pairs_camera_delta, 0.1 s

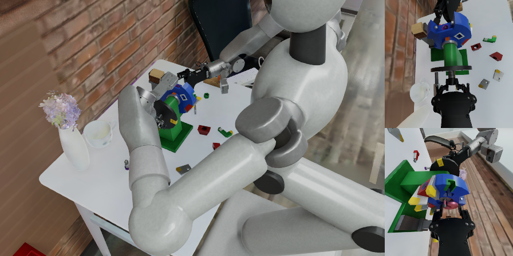R -56 -161 1263, -85 42 -33, -8 -71 -70, 48. L -128 -22 1148, 6 15 99, 86 50 -13, 22. Camera 983, 0 -68 -73

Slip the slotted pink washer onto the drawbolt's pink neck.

R: position x=+4 y=+3 z=+0 rotation rx=+0.0 ry=+0.0 rz=-0.1 grip=-42 | L: position x=+1 y=-2 z=+1 rotation rx=+0.4 ry=+0.2 rz=+0.1 grip=-22
